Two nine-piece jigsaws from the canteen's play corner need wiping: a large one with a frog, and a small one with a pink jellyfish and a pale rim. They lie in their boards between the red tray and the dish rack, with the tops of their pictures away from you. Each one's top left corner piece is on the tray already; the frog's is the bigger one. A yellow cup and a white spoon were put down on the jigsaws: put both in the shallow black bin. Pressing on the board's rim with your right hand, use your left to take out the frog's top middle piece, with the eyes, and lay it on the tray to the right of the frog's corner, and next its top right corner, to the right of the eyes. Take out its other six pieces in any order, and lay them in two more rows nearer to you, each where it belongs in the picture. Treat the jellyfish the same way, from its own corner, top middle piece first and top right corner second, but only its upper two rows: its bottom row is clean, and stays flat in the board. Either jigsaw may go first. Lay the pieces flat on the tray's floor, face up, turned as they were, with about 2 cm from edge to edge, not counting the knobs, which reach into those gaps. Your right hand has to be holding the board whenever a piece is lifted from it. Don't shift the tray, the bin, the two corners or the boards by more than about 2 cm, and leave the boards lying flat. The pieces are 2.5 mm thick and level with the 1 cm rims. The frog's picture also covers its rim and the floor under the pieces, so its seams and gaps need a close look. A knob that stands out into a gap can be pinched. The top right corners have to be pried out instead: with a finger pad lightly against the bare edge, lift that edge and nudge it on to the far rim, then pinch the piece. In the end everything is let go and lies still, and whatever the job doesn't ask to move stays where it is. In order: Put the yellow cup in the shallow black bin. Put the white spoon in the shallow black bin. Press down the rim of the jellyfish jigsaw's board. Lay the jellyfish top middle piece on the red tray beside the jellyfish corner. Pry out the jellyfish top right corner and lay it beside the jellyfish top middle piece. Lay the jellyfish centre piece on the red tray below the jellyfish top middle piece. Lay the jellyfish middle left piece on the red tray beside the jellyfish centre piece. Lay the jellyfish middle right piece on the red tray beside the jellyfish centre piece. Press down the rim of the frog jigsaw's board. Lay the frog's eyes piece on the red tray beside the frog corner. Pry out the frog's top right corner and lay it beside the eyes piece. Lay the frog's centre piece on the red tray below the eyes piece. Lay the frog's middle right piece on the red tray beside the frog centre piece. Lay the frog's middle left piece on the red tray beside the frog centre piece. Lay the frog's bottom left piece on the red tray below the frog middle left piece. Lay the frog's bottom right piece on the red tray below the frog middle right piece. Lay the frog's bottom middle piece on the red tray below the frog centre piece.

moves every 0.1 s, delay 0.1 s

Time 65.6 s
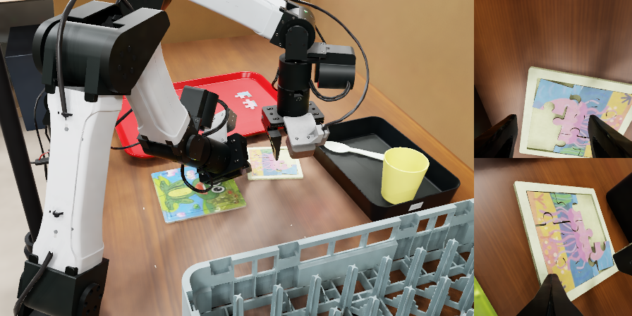C535 R505642437560562551579444475000 L524636438503600501403503474053

R498505497 L505483498498471498500
R498505497 L506483497498471498500
R498505497 L505486497498471498500
R498505497 L506488497498471498500
R499505497 L505491497498471498500
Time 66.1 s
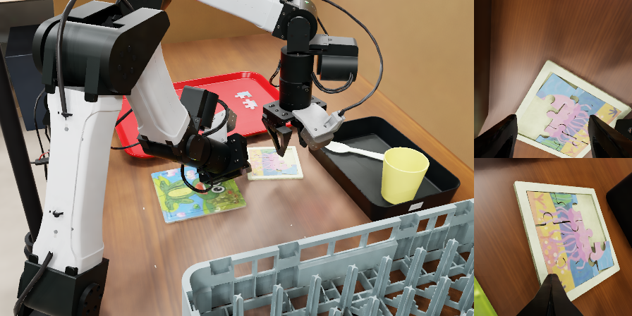C535 R505642437560562551579444475000 L525632437503600501421503439053

R499505497 L505493497498471498500
R498505497 L505496497498471498500
R498505497 L504498497498471499500
R498505497 L503501497498471499500
R499505497 L504503496498471499500
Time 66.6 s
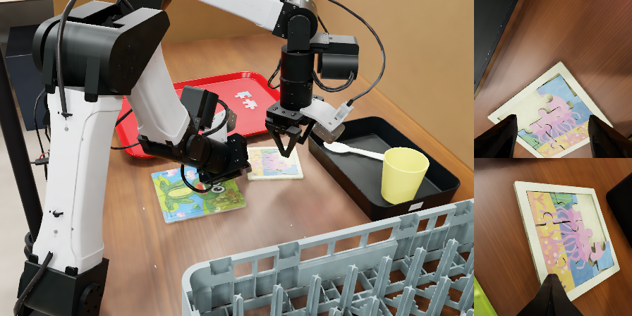C535 R505642437560562551579444475000 L526632437502600501444502417053

R498505497 L503506496498472499500
R498505497 L501510497498472500500
R498505497 L499513497498472502500
R498505497 L498515497498472502500
R498505497 L498515497498471502500
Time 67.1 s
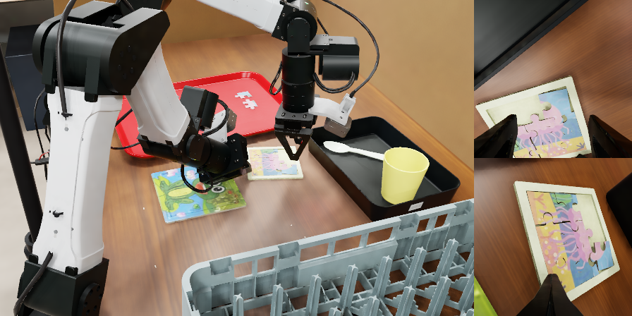C535 R505642437560562551579444475000 L528633436505600500476502403053

R499505497 L496516497498471503500
R499505497 L495516497499479504500
R498505497 L495517497500488504500
R498505497 L494519497500495505500
R498505497 L493522497501498506500
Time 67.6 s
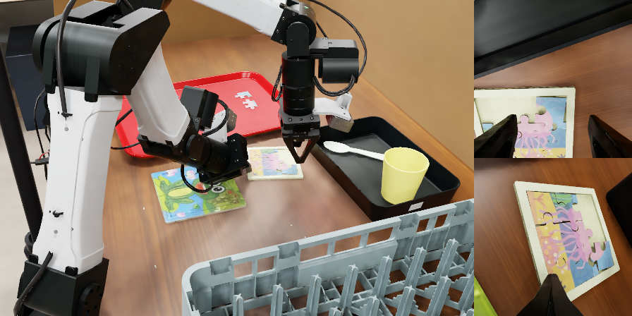C535 R505642437560562551579444475000 L529634436506600500503500400053

R498505497 L493522497501499506500
R498505497 L493522497501500506500
R499505497 L493519497501501506500
R499505497 L494518497500501505500
R498505497 L494517497500501505500
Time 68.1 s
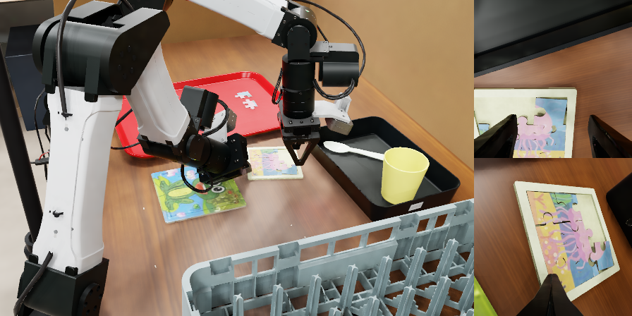C535 R505642437560562551579444475000 L529636436504600500505500400053

R498505497 L494517497501501505500
R498505497 L495514497501501504500
R498505497 L496508498
R498505497 L498502500
R499505497
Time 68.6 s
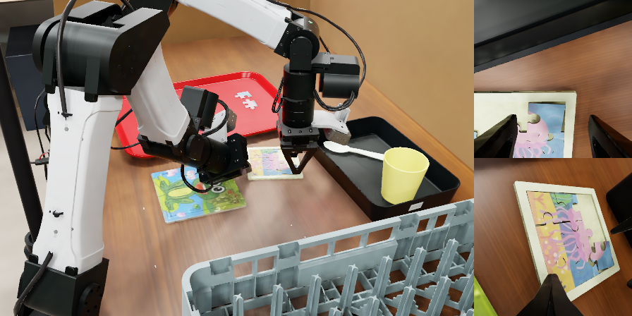C535 R505642437560562551579444475000 L528640435501600500504500400053

R499505497
R498505497 L499501501
R498505497 L499502502
R498505497 L498504502
R498505497 L498506502500500501500
R498505497 L500506502500500501500
R499505497 L501506501500500501500
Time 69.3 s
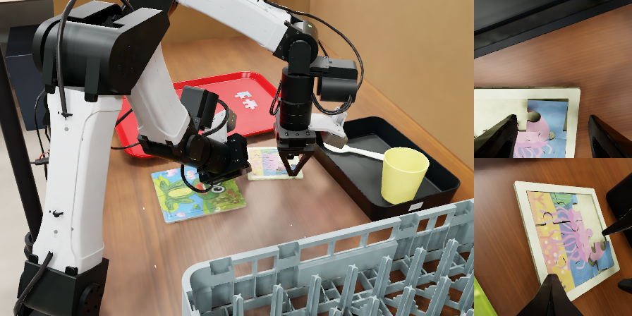C535 R505642437560562551579444475000 L526642435499600501504501400053

R499505497 L501509501
R498505497 L501508501500500502500
R498505497 L501507502
R498505497 L502505502
R498505497 L503503501
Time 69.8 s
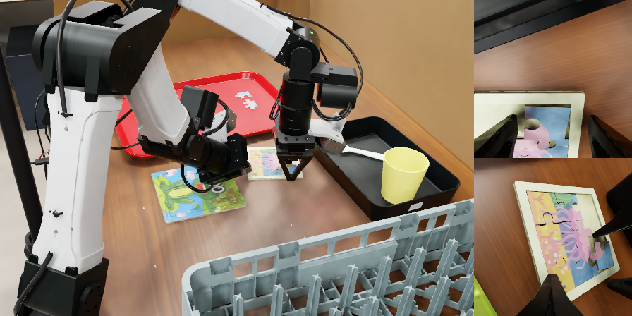C535 R505642437560562551579444475000 L525644435496600501504501400053

R498505497 L502503502
R499505497 L502503502
R499505497 L502503502
R498505497 L502503502
R498505497 L502503501
R498505497 L502503501
R498505497 L502503500
R498505497 L501503500
R498505497 L501502500500500500495
R498505497 L501503500500500500495
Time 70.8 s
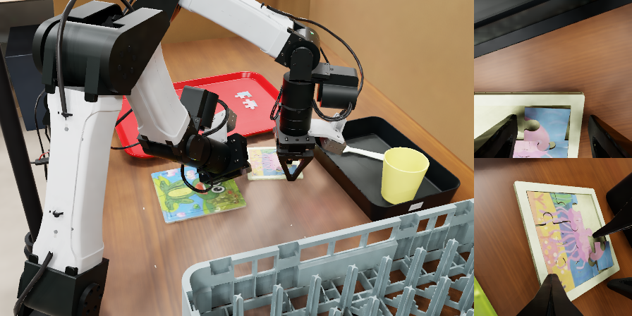C535 R505642437560562551579444475000 L525644436496600502504502400052

R498505497 L501503500500500500491
R498505497 L501502499499500500491
R499505497 L501502498498500500491
R499505497 L500503499499500500491
R498505497 L500503501500500500491
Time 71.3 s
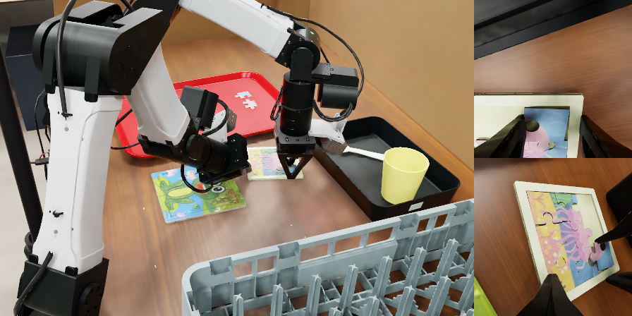C535 R505642437560562551579444475000 L526644435497600501503501400037

R498505497 L500503502500500501491
R498505497 L500503502500500501491
R498505497 L500503502500500500495
R498505497 L500503502501500500495
R499505497 L500503502501500500495
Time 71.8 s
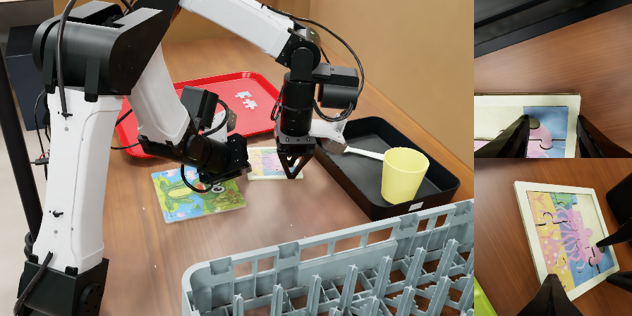C535 R505642437560562551579444475000 L526644435496600501504501400036

R499505497 L500503502501500500506
R498505497 L500503502
R498505497 L500503502
R498505497 L500503502
R498505497 L500503502
R498505497 L500503502
R498505497 L500503502
R499505497 L500503502500500500514
R499505497 L501502502
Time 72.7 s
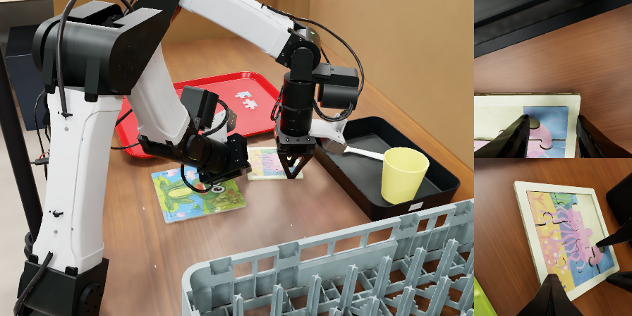C535 R505642437560562551579444475000 L526644435496600500504500400041

R498505497 L500502502503500500495
R498505497 L500502503505500500488
R498505497 L500501502507500500494
R498505497 L500501503509500501500
R498505497 L500500503511500501500
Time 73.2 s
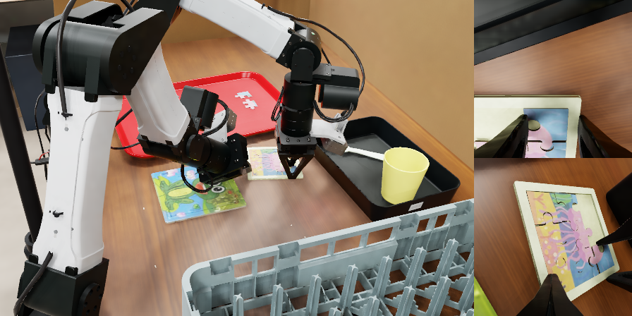C535 R505642437560562551579444475000 L526644435496600503504503400038

R499505497 L501500503512500500500
R499505497 L501499503513499499500
R498505497 L501499503513499499500
R498505497 L500499503512499499500
R498505497 L500499503511499499500
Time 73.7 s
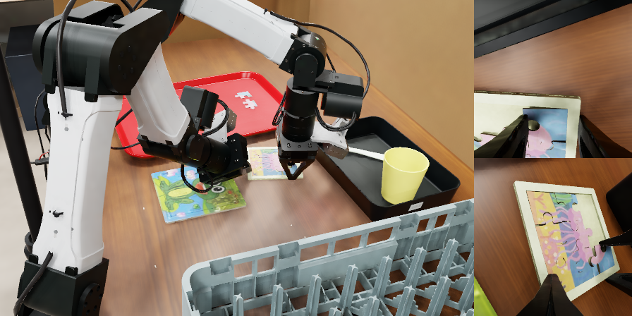C535 R505642437560562551579444475000 L526644435496599516503516401037

R498505497 L501500503509501499500
R498505497 L502500503506503499500
R498505497 L501501504505507500500
R498505497 L501501504504510500500
R498505497 L501501505504514500500
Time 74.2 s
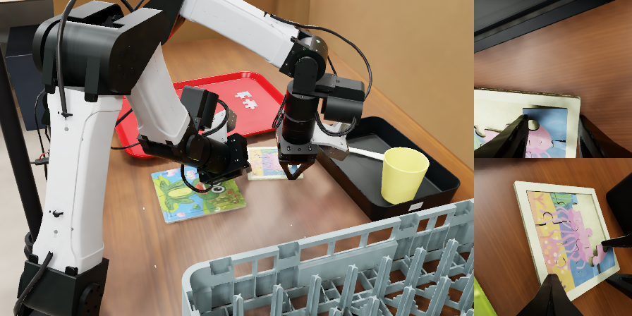C535 R505642437560562551579444475000 L526644435496598520502520402037

R499505497 L501501505504516500500
R499505496 L501501505503517500500
R498505496 L500501506502516500500
R498505497 L499502506499513501500
R498505497 L499502505497510502500
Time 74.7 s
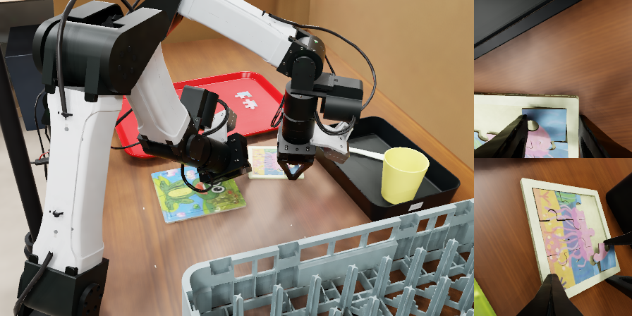C535 R505642437560562551579444475000 L527644435500598519490519402038

R498505497 L498502505494507502500
R497505497 L498503505492506502500
R497505497 L498502505494505502510
R498505497 L497502504496505501510
R498505496 L497502503498503501506
